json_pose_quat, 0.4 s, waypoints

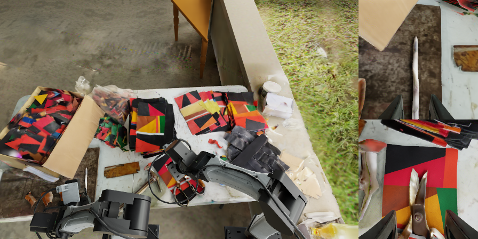R 244 67 102, 38 32 -86, 65 -76 0, 45. L 137 429 79, 79 18 -59, 23 -97 1, 25. Camera -122 45 970, 56 1 -83, 2 -100 0
{"right": {"position": [0.244, 0.067, 0.102], "rotation": [0.090, -0.907, -0.332, -0.245], "gripper": 0.045}, "left": {"position": [0.137, 0.429, 0.079], "rotation": [0.046, -0.885, -0.106, -0.450], "gripper": 0.025}}

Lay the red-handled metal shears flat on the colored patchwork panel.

{"done": true}
